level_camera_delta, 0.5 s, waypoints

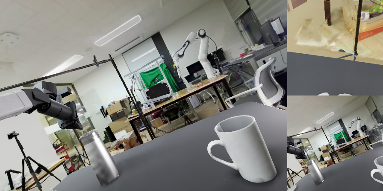R -314 2 634, 2 44 90, 100 3 -4, 0. Camera 274, 0 0 100, 90 45 0

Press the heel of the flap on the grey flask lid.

R500540501489500501500
